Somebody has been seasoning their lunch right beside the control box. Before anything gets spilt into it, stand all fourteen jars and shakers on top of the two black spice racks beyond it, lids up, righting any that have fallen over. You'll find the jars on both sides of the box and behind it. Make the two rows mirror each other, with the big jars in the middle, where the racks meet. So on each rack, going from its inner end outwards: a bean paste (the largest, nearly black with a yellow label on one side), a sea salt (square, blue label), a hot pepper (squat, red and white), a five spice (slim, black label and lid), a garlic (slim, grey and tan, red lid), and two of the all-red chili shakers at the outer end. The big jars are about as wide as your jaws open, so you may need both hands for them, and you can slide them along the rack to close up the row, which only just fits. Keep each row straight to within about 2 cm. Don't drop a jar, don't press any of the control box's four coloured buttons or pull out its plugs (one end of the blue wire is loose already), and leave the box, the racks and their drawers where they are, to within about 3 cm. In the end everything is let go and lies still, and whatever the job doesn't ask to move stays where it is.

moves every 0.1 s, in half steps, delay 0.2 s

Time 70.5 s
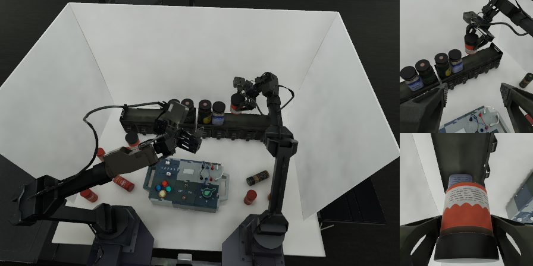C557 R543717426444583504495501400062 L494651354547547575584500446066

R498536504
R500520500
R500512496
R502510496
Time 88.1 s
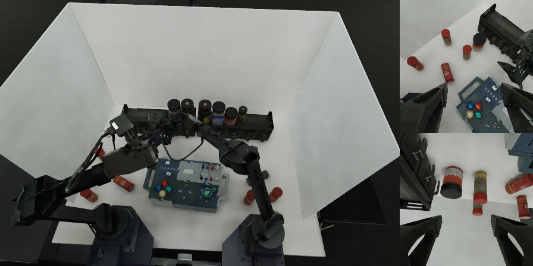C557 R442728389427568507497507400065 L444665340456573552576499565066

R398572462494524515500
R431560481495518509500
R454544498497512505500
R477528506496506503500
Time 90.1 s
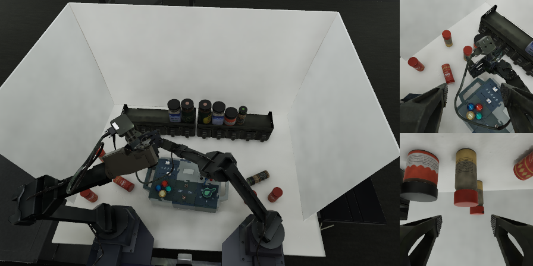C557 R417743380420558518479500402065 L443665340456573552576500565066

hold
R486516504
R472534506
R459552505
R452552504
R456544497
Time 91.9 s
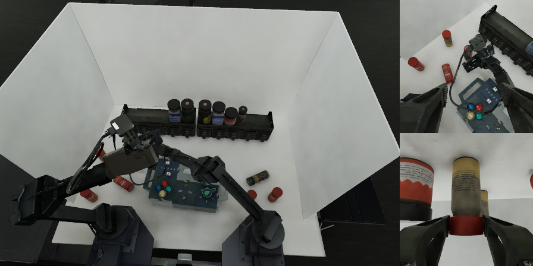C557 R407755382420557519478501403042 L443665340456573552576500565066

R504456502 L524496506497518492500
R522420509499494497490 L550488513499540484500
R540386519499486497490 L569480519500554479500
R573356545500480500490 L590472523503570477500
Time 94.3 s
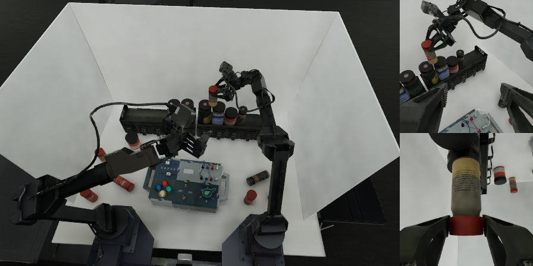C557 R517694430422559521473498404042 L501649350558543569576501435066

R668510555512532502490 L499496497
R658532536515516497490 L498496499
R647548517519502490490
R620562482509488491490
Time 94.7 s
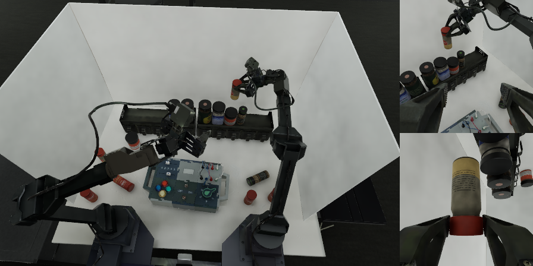C557 R545695439428558538456504410042 L500649350559543569576501435066

R600576456496480495490
R564588439485474503490
R539592435482472509490
R517570450485478510490
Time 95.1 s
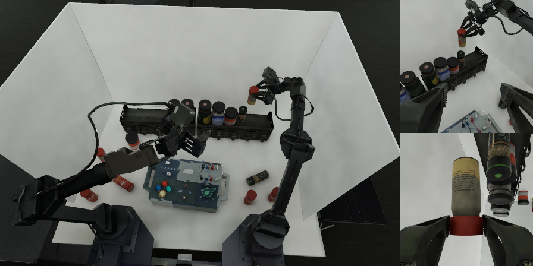C557 R565706435428560534464510407042 L500648350559543569576500435066

R506554467489486512490
R502528483494494511490
R506516492496500507490
R511506497
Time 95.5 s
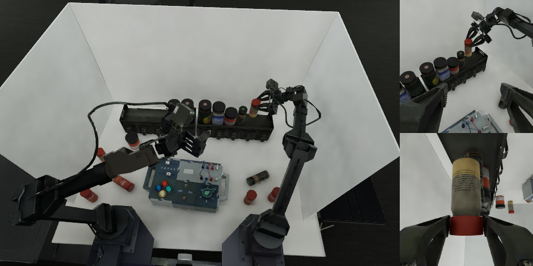C557 R567717428422560520476502403042 L500648350559543569576500435066

R510504498
R510504498
R507502499
R507504499
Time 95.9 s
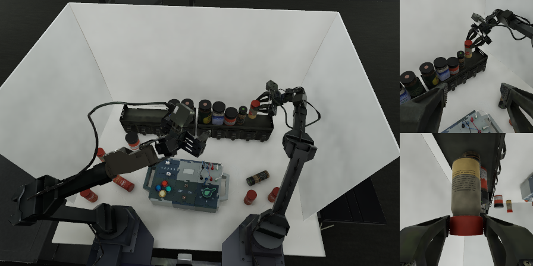C557 R566718427422559519477501403042 L500648350559543569576500435066

R505504498
hold
hold
hold
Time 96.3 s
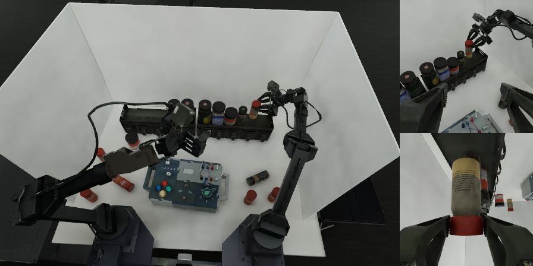C557 R568718427421558520476500403042 L500648350559543569576500435066

hold
R491518500 L504510484494508506500
R485538499 L507518470490516511500
R483554502 L512534439483534520500
R483562502 L516542414479548527500
R481552501 L519550395477560531500
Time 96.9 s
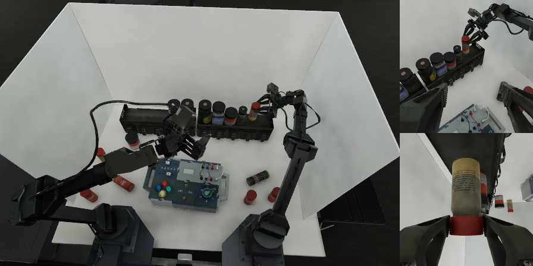C557 R567723427421558520476500403042 L501651347561549563571502430066

R477538501 L517552387477568531500
R478518502 L516544397481562524500
R485508503 L514534413484554517500
R488502501 L511524436487540511500
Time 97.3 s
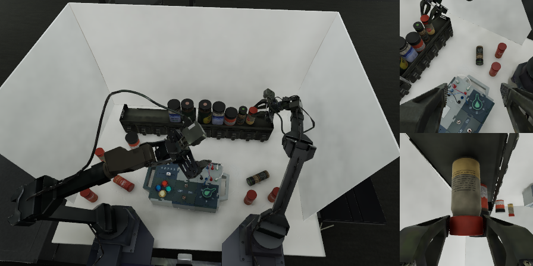C557 R566731427421558520475500403042 L503661330566567533540505409066

R493500501 L508520455491528509500
R495498502 L504512475494516503500
R493500501 L504504488497506501500
R492498503500498500514 L502504496
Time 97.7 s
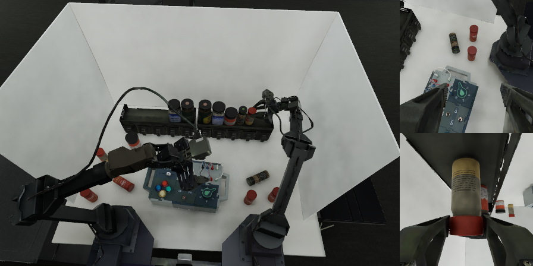C557 R565732427421558520475500403042 L504665320567573513518501402066

R493498501500498500511 L501504498
R497500501500500500509 L501504498
L502506496
R504498502 L501504498
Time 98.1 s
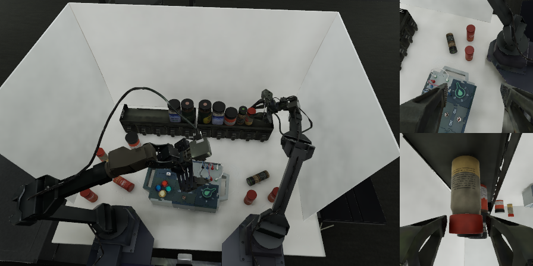C557 R564732427421558519476500403052 L505665319567573512516501401066

L501504498
R508480497 L501504498
R514460499
R524436492501498498500
R534412486503498495500
R531420458506486485500
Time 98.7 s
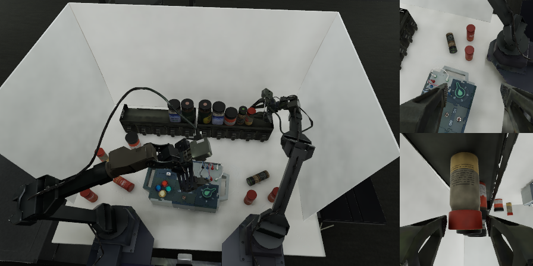C557 R564730426420557518477498403052 L505665319567574512516501401066

R527440431506476476500
R513480385504456466507
R500508355503440461507
R488528335500432462511
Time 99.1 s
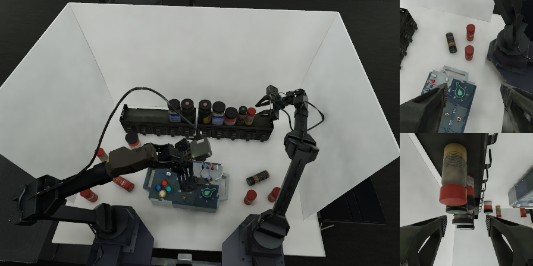C557 R568720418424564510488502401053 L505665319567574512517501401066

R482534328499428463507
R482540325498426470505
R486544325497426476500
R489546324498426483500
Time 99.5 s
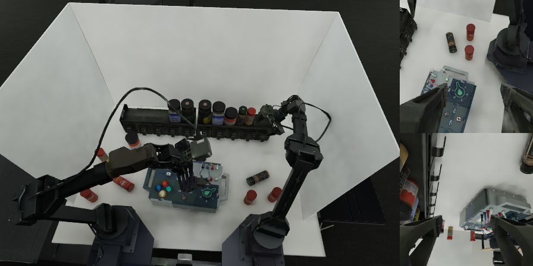C557 R566725391441579483531502405065 L505666319566574512517501401066

R489548324498426487500
R489550329497426494500
R489554329496428498500
R488556351495440502500
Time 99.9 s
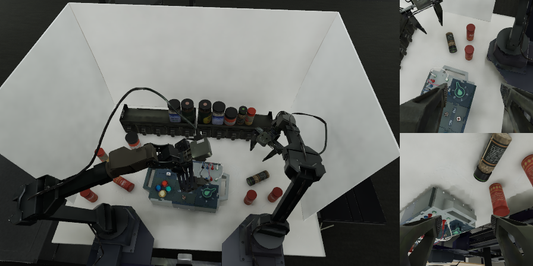C557 R564732361462584462570500429066 L505666319566574512517501401066

R488556374495454502500
R491550409495472502500
R493542435495482502500
R498526461496492500500
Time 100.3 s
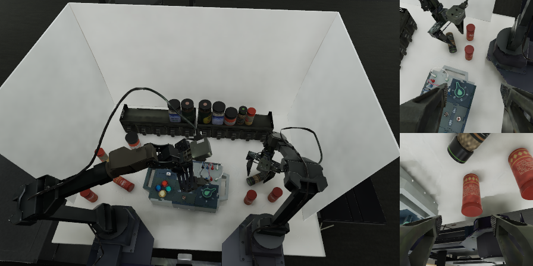C557 R561740339475584451590501456066 L505666319566574512517501401066

R500514475494496499500
R502508483494496499500
R502508483494496499500
R502508483494498499500
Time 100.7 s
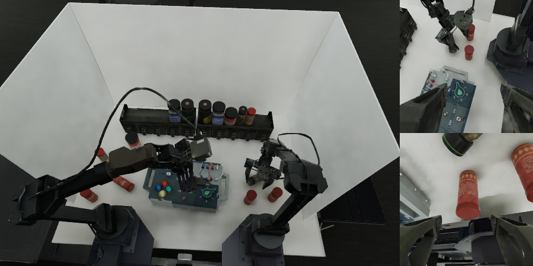C557 R560744335477584450592502461066 L505665319566574512517501401066

R504508484494498499500
R502506488
R503504490
R499504493
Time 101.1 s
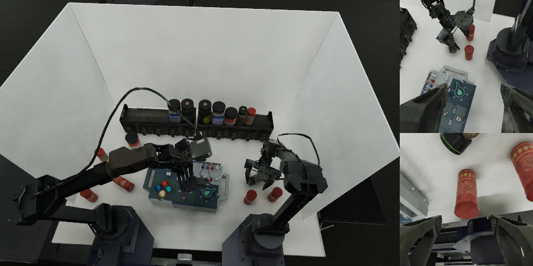C557 R561744333478583449592501461066 L505666319566574512517501401066

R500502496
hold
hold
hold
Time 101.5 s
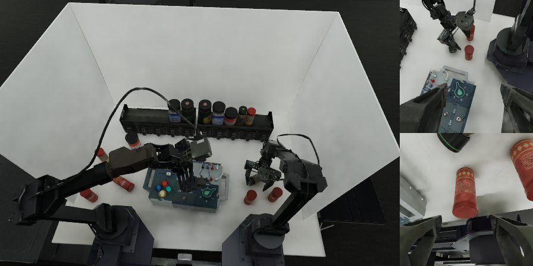C557 R561744332478583448592500462066 L505666319566574512517501401066

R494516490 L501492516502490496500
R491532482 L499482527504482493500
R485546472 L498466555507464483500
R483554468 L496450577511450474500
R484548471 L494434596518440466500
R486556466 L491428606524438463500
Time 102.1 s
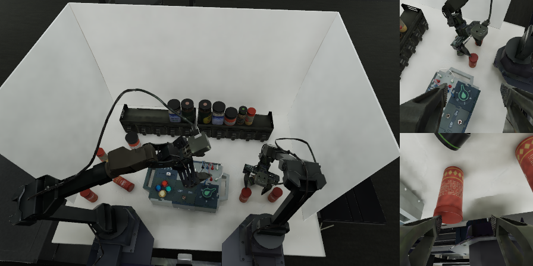C557 R559749330477583448592501462066 L505663325568570523532500405066

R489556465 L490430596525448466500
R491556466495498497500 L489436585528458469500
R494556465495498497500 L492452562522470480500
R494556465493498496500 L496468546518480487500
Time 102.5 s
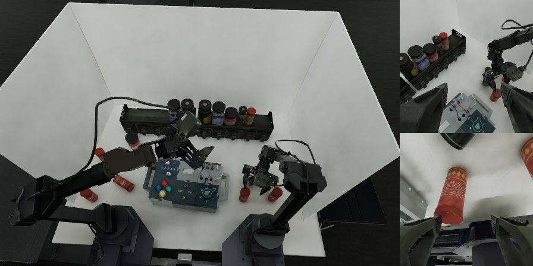C557 R558749330476583451592503460066 L504652342567551554563499423066

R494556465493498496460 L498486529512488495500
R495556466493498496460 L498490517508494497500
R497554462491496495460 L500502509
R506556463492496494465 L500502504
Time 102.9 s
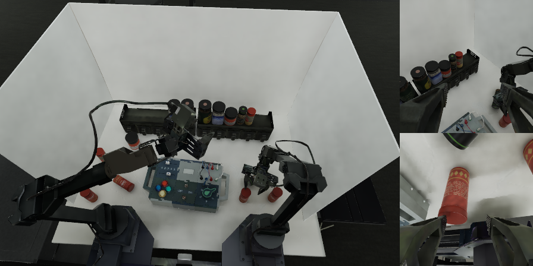C557 R557749330475584451592505460044 L503647348564540565572499430066

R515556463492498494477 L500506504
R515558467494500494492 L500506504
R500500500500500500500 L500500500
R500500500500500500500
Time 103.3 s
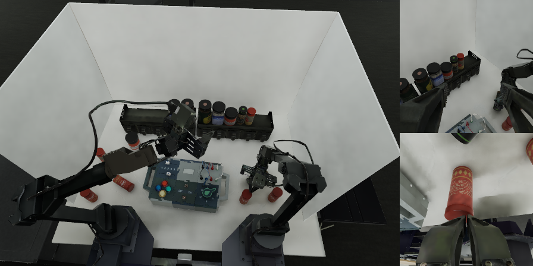C557 R556748328476583449592503462000 L503646349564540566572500431066

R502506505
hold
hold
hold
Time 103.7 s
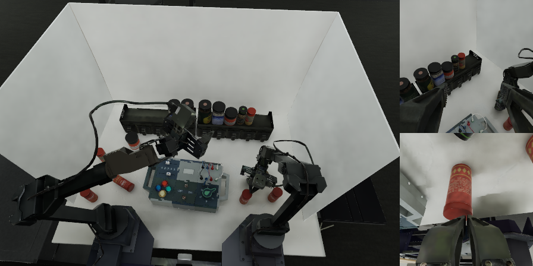C557 R556748328477583449593503463000 L503647349563540566572501431066

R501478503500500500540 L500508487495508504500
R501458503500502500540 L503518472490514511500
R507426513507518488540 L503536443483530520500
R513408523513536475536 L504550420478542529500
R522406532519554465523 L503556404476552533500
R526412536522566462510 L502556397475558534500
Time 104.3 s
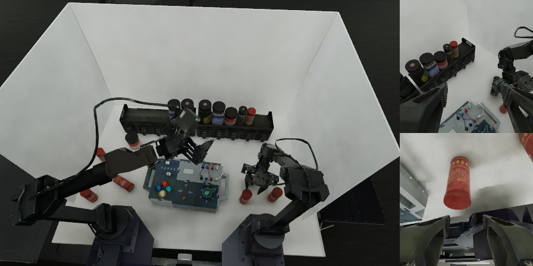C557 R557741328477583450590499457049 L504653343566551556563503423066

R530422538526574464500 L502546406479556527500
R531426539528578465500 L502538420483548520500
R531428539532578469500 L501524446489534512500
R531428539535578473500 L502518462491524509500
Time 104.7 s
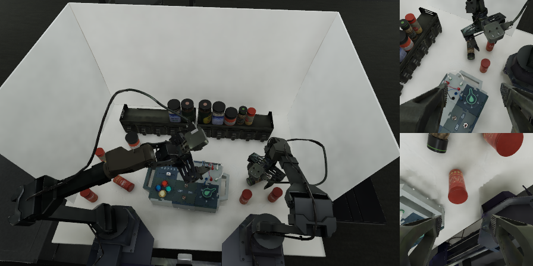C557 R561727333482593469564487424066 L504663326567570526533503406066

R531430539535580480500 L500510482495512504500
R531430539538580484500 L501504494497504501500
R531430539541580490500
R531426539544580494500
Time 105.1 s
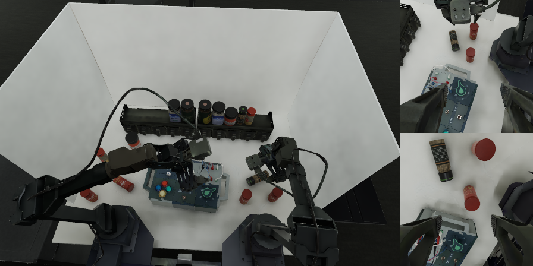C557 R565716337489599494518496402066 L504666320565574514520501402066

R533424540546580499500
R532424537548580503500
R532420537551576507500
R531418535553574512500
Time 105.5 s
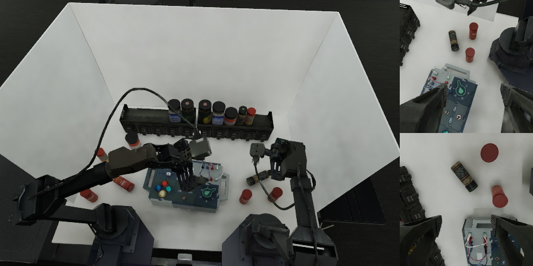C557 R570705342497598521469519407066 L504666320565574514520501402066

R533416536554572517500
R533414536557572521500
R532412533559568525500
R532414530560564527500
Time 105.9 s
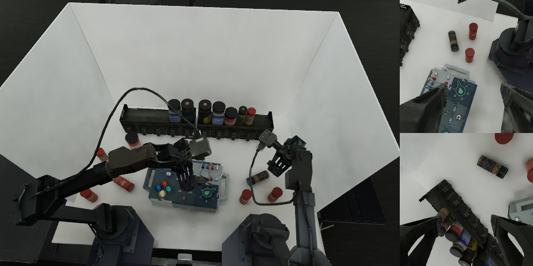C557 R575694347506587548430538439066 L504666320566574513520500402066

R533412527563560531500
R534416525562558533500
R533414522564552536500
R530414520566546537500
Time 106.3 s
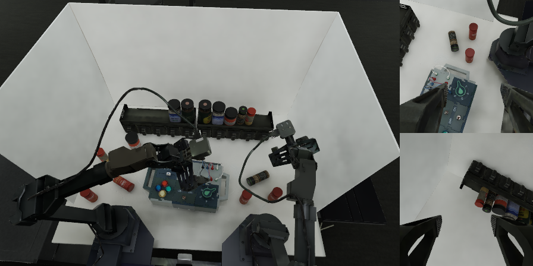C557 R580679351517567572408537487066 L504666320566574513520500402066

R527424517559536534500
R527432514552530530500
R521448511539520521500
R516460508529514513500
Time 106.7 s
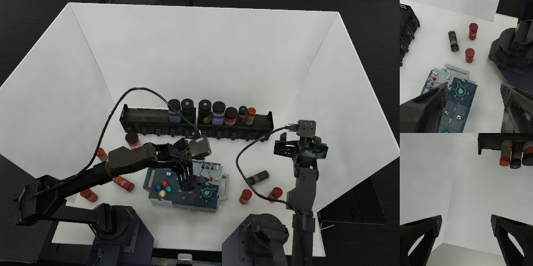C557 R584666354525542587403513522066 L504666320566574513520500402066

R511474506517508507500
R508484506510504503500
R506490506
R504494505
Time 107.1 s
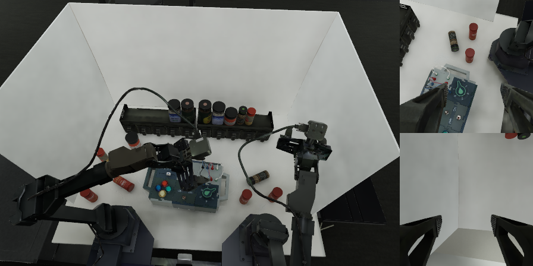C557 R586661355529532590405502530066 L504666320566574513520500402066

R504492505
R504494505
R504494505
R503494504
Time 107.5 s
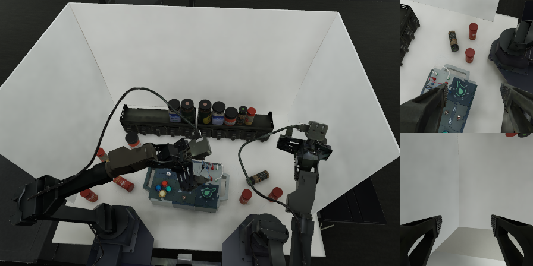C557 R586661355529530591405501530066 L504666320566574513520500402066

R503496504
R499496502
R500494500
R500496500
